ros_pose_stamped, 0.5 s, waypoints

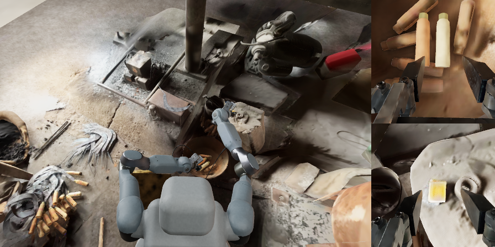R 816 -344 383, 60 -47 -65, -61 -79 0, 48. L 469 -107 147, 32 -40 -86, -77 -64 1, 43. Camera -85 11 1614, 53 0 -85, 2 -100 2
right_pose: {position: {x: 0.8157, y: -0.3435, z: 0.3827}, orientation: {x: 0.858, y: -0.294, z: 0.398, w: 0.135}}
right_gripper: {position: 0.0477}
left_pose: {position: {x: 0.4695, y: -0.1065, z: 0.1465}, orientation: {x: 0.874, y: -0.407, z: 0.239, w: 0.115}}
left_gripper: {position: 0.0432}

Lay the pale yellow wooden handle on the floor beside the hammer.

right_pose: {position: {x: 0.8156, y: -0.3435, z: 0.3825}, orientation: {x: 0.858, y: -0.294, z: 0.398, w: 0.135}}
right_gripper: {position: 0.0464}
left_pose: {position: {x: 0.4679, y: -0.1172, z: 0.1322}, orientation: {x: 0.872, y: -0.417, z: 0.232, w: 0.113}}
left_gripper: {position: 0.0426}
